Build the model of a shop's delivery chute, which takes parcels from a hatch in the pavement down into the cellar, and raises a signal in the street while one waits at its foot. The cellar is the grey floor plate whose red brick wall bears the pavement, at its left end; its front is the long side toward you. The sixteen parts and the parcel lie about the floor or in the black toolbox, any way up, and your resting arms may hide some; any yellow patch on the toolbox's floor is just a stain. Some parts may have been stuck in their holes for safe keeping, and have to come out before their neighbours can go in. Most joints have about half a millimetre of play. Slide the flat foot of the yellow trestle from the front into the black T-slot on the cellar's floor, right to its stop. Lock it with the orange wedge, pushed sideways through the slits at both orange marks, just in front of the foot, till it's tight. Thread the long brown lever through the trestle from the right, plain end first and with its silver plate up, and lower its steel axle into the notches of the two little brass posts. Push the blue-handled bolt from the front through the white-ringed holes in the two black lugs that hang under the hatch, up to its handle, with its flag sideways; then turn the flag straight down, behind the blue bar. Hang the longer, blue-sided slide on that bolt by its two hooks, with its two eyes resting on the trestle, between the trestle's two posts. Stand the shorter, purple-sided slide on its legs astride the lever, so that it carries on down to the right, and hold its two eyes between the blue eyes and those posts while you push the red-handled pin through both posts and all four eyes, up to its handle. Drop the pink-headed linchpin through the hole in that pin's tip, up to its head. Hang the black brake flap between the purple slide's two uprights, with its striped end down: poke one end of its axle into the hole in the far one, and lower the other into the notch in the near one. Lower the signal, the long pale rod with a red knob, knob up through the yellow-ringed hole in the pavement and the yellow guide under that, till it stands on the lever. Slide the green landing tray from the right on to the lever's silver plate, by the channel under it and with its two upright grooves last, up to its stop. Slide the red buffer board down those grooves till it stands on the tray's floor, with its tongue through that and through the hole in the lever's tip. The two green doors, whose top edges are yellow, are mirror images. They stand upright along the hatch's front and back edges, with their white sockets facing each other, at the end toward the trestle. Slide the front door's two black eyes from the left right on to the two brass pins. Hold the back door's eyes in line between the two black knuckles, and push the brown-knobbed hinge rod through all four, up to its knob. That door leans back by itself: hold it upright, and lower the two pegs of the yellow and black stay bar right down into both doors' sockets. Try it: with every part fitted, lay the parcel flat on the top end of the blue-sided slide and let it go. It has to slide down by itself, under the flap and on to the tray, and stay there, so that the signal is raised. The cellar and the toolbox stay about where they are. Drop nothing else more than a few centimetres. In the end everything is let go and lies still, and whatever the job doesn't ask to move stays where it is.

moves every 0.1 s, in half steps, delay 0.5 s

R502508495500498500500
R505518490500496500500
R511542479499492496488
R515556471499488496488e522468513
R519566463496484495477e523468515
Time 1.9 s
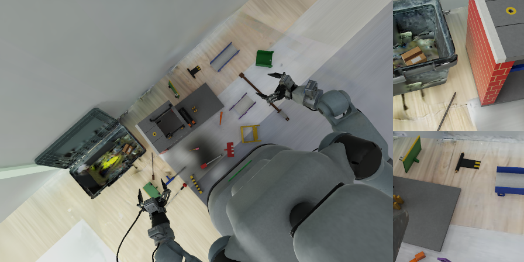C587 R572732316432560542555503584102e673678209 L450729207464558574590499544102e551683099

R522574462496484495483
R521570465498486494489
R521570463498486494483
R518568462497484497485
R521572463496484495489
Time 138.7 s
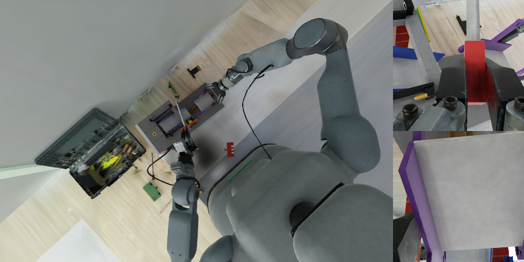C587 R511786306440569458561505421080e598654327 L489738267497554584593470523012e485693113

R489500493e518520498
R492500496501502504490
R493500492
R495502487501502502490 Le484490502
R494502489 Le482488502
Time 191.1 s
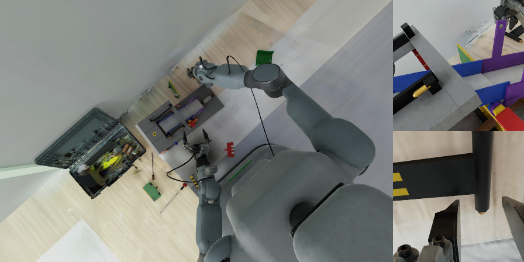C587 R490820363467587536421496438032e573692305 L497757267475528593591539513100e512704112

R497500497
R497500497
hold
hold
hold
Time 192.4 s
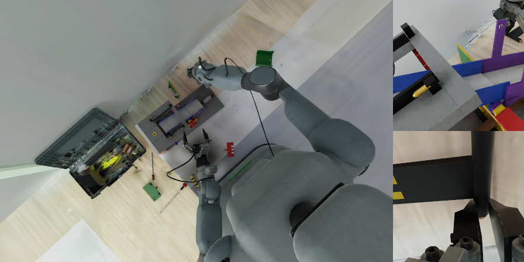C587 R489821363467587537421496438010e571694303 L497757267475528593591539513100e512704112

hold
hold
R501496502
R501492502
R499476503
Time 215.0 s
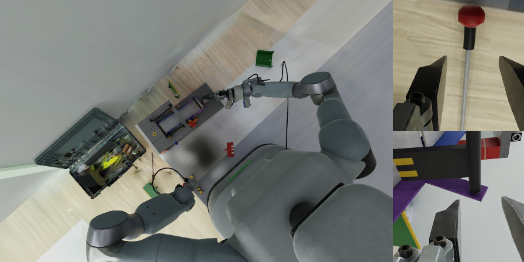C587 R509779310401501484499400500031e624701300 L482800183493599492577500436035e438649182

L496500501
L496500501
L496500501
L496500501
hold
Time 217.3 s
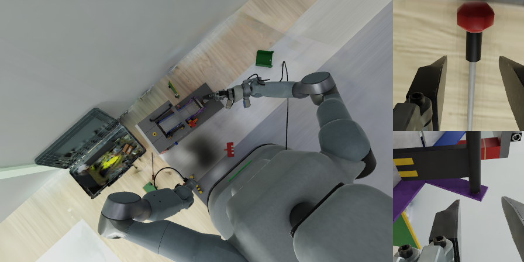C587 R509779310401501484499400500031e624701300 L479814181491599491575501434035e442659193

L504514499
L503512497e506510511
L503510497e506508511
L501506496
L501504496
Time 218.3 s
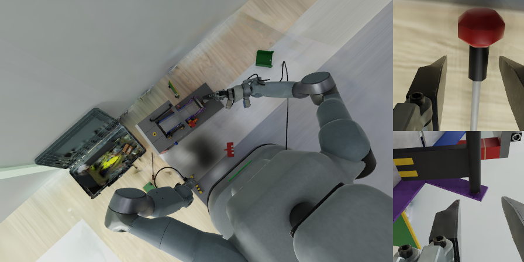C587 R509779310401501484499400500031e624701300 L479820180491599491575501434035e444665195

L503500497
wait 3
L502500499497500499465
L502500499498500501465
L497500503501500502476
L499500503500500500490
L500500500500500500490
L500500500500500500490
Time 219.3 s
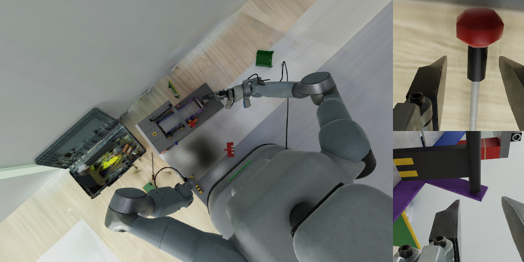C587 R509779310401501484499400500031e624701300 L480820180492599490575500434024e444665195

hold
hold
hold
hold
R503498501499500498511 L500496500
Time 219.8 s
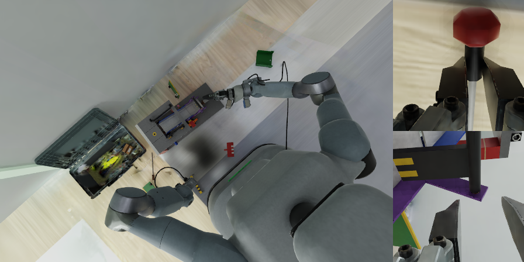C587 R509779310401501484499400500031e625700300 L479820180491599490575500434011e444665195

R504496505498500494511 L500492500
R508488510498500488532 L499476503
R507480514500502481527 L496462501
R503466514497502475540 L493448511505496502490
R496454508495500474529 L493438517508490504490
R482440496489500474530 L493434528511482507490
R471436489485502471517 L492434537513478508490
R456426473482504475510 L490440548518474508490
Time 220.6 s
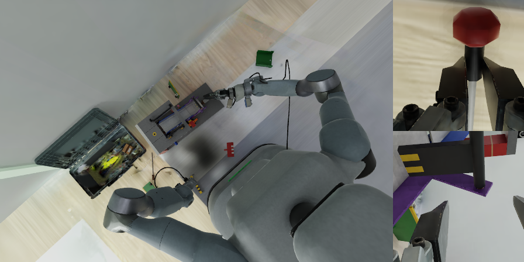C587 R511780312402511485489401501061e630695302 L480816180492599490575500434011e443661194

R447418464479504476500 L487444558520470510490
R439418456475504477500 L488448562520468510490
R436416459475506479500e497484510 L488448562521468511490
R436416459477506478500e486494509 L488448562521468511490
R436416459477506477500 L489448559520468510490
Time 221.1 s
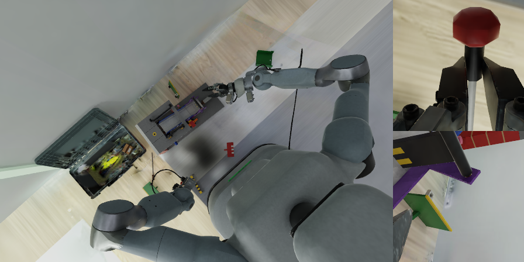C587 R509770313408536487462408512100e640680308 L477801187486599499585511448011e439650186

R431418457477504477500 L488448562523468511490
R431424457477504478500 L486448562523468511490e500510460
R434436458480502480500 L491452552520472508490e500512466
R439448460482498481500 L492456548517474507490
R449460470488498485500e434520511 L494464536513480506490
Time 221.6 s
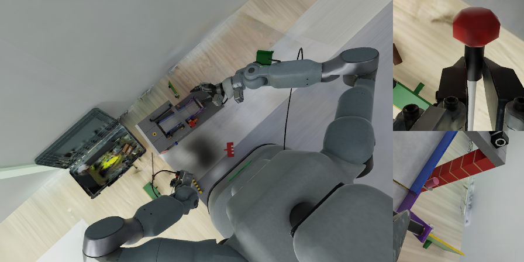C587 R495753303418555482443426536100e638675312 L472788201474596510594527478011e437646175

R449470476489500483500e429520509 L490460531515484505490
R444474467484498480500 L486452526514486503490
R442470468486496484500 L484450525513486502490
R444474474489496483500 L479440525515490501490e504478435
R442478470488496479500 L476432517515492501490e509470412
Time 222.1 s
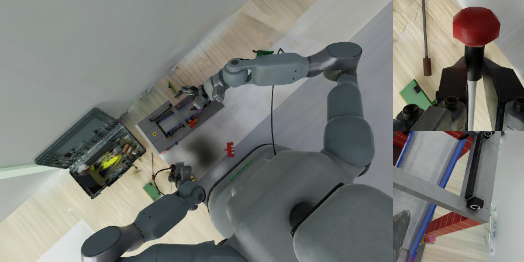C587 R481740292430566473431446548100e622677317 L469777213463591518593537506011e437646167

R443478465486496479500 L478434514515492499490
R447482472487498481500e410500492 L478432514514496497490
R451486475489498483500e414498486 L474430510514498497490
R450482473489498483500 L472428506515496499490
R465486485492498490500 L482450504510498498490e538496412
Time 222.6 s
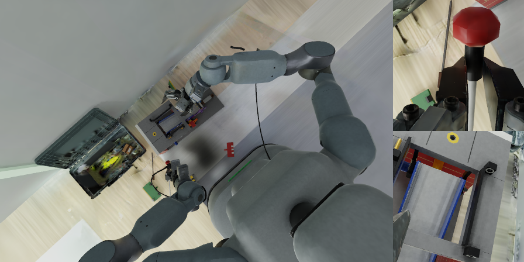C587 R468735282444573461421466551100e601679318 L464764218459588524591536520011e439642155

R474492492495498491500 L483450506510498498490e549508406
R479496489494500489500 L475438507512498498490
R469488479494498489500 L470426511516496498490
R481494488495498493500 L477446508511496500490
R486496497496500495500 L479446507510498498490
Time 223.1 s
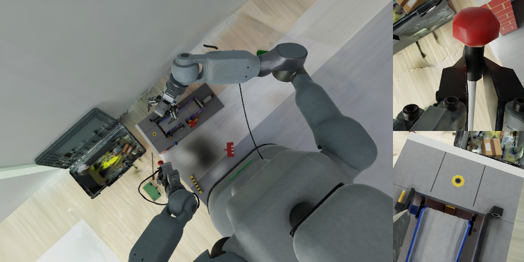C587 R456730274456576452416483551100e579678316 L458748220461586532591532526011e447637130

R491500499498500494500 L477436508512500498490
R489496493498500494500 L465424510516496498490
R494496496e487478505 L476446509511496500490
Re496478508 L477450500509498501490
R501502508 L477440502512498498490
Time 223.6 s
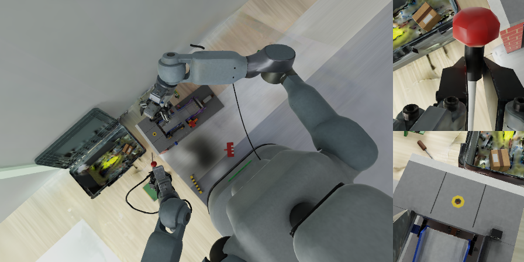C587 R451729271462577448414492551100e570675314 L454736220463584539592527530011e462641109

R500502506 L467428501513496500490
R499502504 L477452502508498499490
L475452501509498501490
L473442501510498498490
Re501484508 L467428501512496498490e531466485
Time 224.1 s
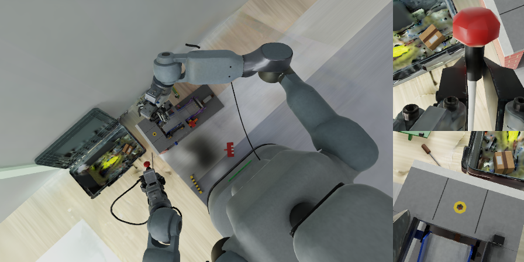C587 R450729269464577447414495550100e567673314 L448720222464580548591521535011e474641098

Re501482508 L473450501508498499490
R502502506 L473450501509498501490
L473440501510496498490
L465426502513496500490e524470491
L473452501509498501490
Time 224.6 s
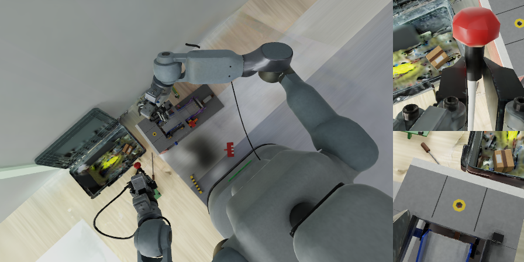C587 R450729269464576447414495551100e567672314 L443706223465576555591514538011e482636093

L474454505511498500490
L478442514518500498490
L474448511515498501490e516462498
Re499486504 L485476523518502502490e508452504
Re500486506 L499498539522508503490
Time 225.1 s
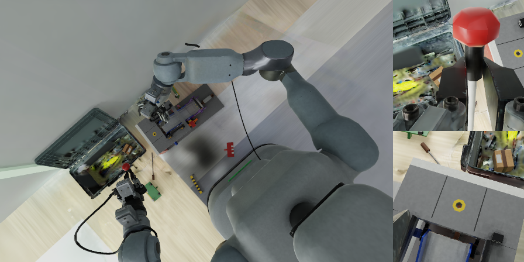C587 R450729270464577447414495551100e567670315 L437691224466571561591509540011e487629091

L510524545524510502490
L520542550522512501490
L527552546519512500490
L525550544520512501490
L525556544518512502490
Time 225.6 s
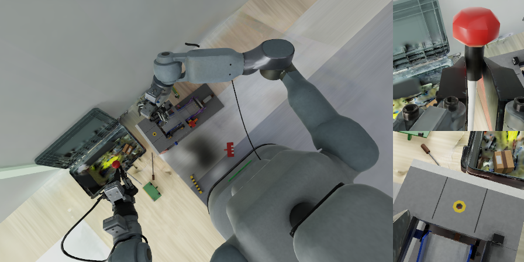C587 R450729270464577447414494551100e567669316 L434683231467560573592504539011e488625091

L525560546518512502490
L514542527511508500490
L514544527510506498490
L514542540518508502490
Re499488504 L521554541518510502490
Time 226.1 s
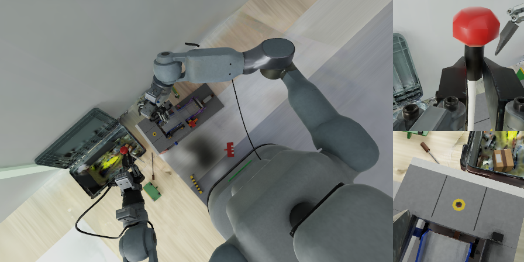C587 R450729270464577447414494551100e567669316 L439692244474542587596501528011e479627096

Re499486504 L508542523509506501490
L506536517504504501490
L507528519507504502490
L508530516507504502490
L502526512505504502490
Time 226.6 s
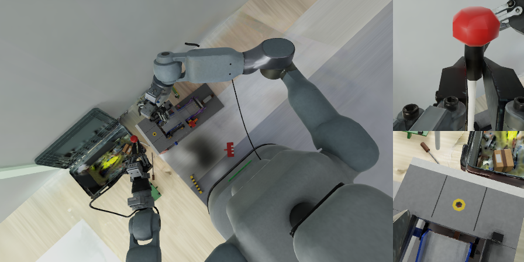C587 R450729270464577447414495551100e567668316 L445701254481527594598500520011e466634105

L502522510504502501490
L500514506
L501514504502502499490
L501512504
L501516504
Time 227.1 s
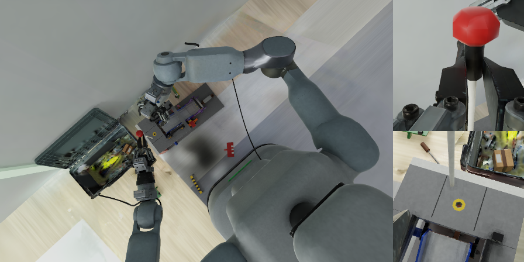C587 R450729270464577447414494551100e567667316 L447708259485521597599500515011e459640111

L501512504503500501490
Re499488504 L501512504
Re499488504 L501512502
L501506502
hold
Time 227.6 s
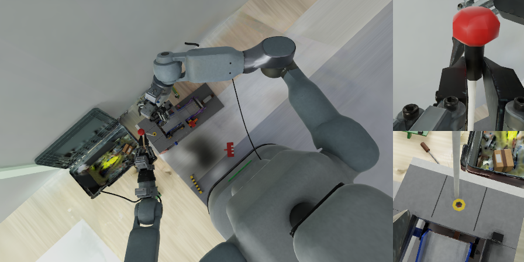C587 R450729270464577447414494551100e567666317 L447711260486519597599499514011e457642114

hold
hold
hold
L497504499
L497508499
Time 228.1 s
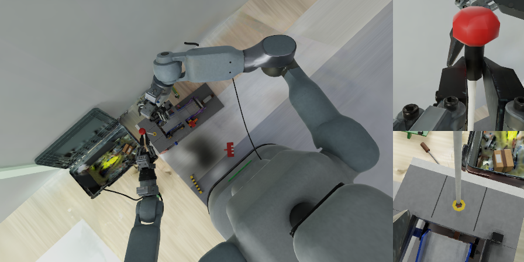C587 R450729270464577447414494551100e567665317 L448712261486518597599500514011e456644115

L500506500
hold
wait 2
L500502500
L501502497502502499490
L501504497
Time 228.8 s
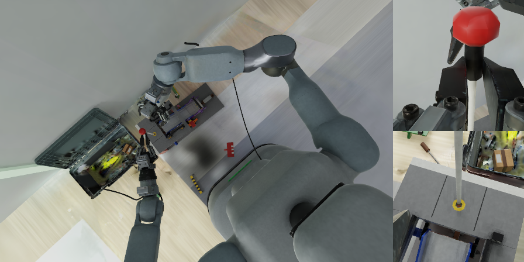C587 R450729270464577447414494551100e567665317 L447713261486518597599500514011e455644116

L499510498
L500510500
L499512498
L497512499
L499512498
L499508498
L499508498
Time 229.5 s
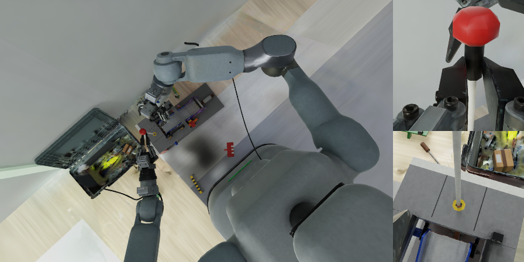C587 R450729270464577447414494551100e567665317 L448715261487517598599499513011e455645116

L499506498
L499504498
hold
hold
L499510498
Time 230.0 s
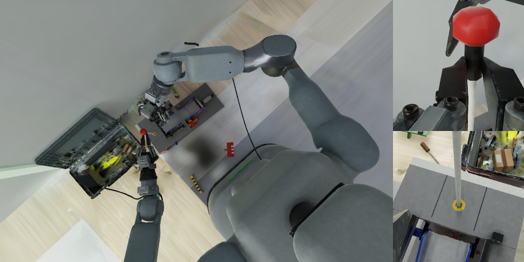C587 R450729270464577447414494551100e567665317 L448716261487517598599500513011e454646117

L499516498
L499534498
L498546501
L498556501
L497556499
L499558498
L499556498
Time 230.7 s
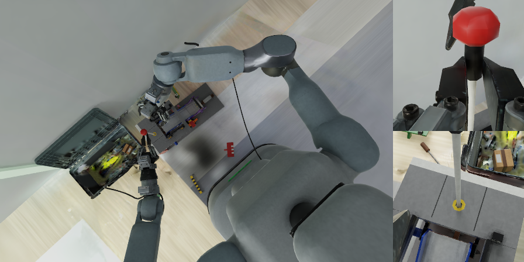C587 R450729270464577447414494551100e567665317 L448720261487517598599500513011e453648119

L497536499e503530508
L497530499e505530502
L497530499
L498530501
L498524501
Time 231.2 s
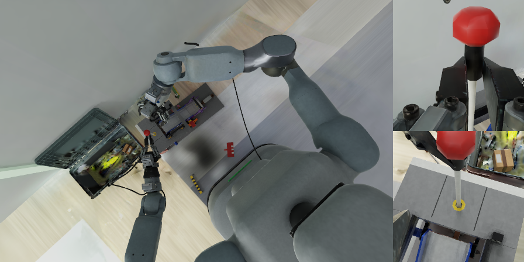C587 R450729270464577447414494551100e567665317 L448734261487517598599499513011e451655124

L498520501
L498512501
L498510501e509516495
L498510501e511518494
L498508501
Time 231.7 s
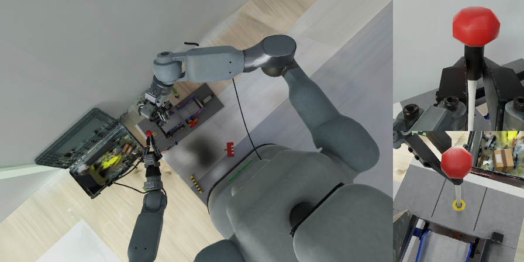C587 R450729270464577447414494551100e567665317 L448740260487518598599499513011e451660126

L499512498
L499514498
L497512499
L497510499
L499508498e510514492
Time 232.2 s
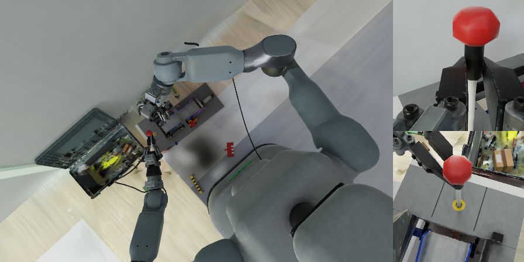C587 R450729270464577447414494551100e567665317 L448743261487517598599499513011e452663126

L499506498e510512492
L497504499
L497504499
L499504498
L499504498
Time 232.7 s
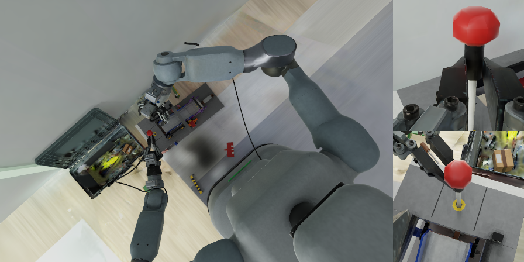C587 R450729270464577447414494551100e567665317 L448745261487517598599500513011e452665127

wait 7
L499502498500500500514
hold
L500502500
L500494506502500499495
L500502506504500501492
L500510506504500501494e510524498
L499526504e515534499
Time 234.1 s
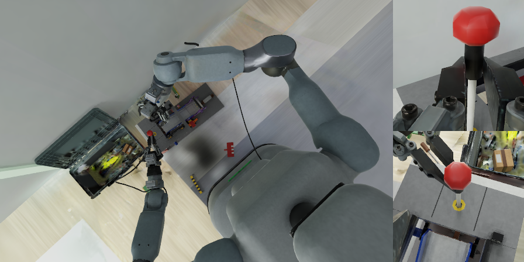C587 R450729270464577447414494551100e567665317 L448746260487518597599499513021e453666126

L498530505
L498518505
L498512505
L500510506
L502512506e516526496
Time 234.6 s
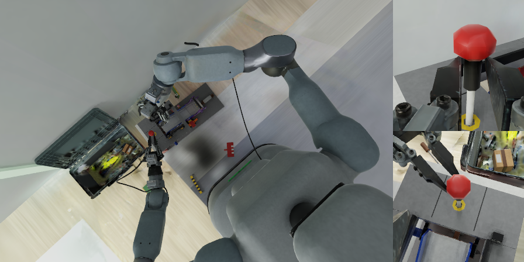C587 R450729270464577447414494551100e567665317 L448751260487518597599499514016e454669126

L501506504e518522491
L497504503
L498502505
L501502508
L501500508
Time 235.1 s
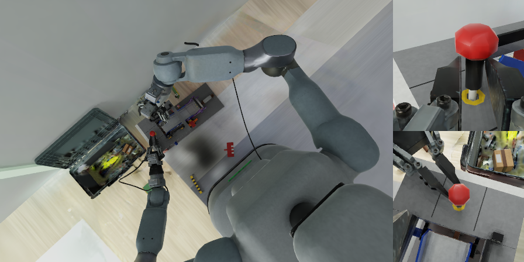C587 R450729270464577447414494551100e567665317 L448757260487518598599499513016e456675128

L500500506e516518492
L500500506e519520489
L498496505
L498490505
L498488507
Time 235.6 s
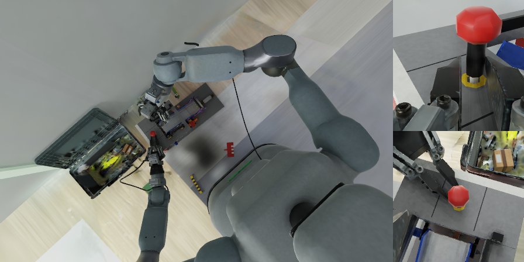C587 R450729270464577447414494551100e567665317 L448761260486518597599499514016e459679127

L500488506
L500488506
L500488506
L498488507
L498488507
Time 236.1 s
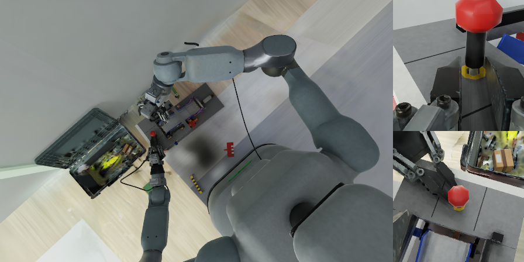C587 R450729270464577447414494551100e567665317 L448762260486518597599499514016e461681126

L500490506
L499490504
L499492504
L498492505
L498492505
L499490504
L500490506
L499494504
L498498501500500500500
L499498503500500500512
L501496502502500499512
L501494504502500499509
L501494504
L501494504
L499494504
L499494504
